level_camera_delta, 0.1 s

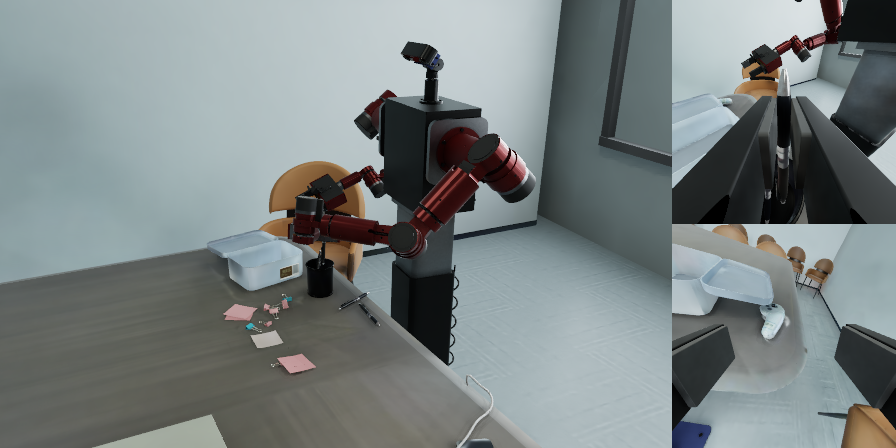R -121 751 2263, -87 38 -31, -43 -27 86, 78. L -37 669 1797, 18 24 95, 98 0 -18, 9. Camera 890, 0 34 94, 100 0 0

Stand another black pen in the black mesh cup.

L500513501500500500491
